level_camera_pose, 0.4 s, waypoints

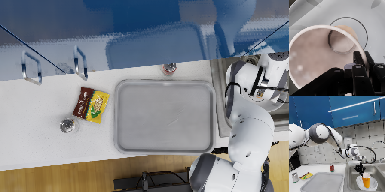R 473 1350 187, 16 97 -17, -86 23 45, 7. Camera 1372, 0 99 10, 100 0 0
R618838297516597483414523545007

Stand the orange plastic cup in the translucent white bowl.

R619847299516598486414521546000
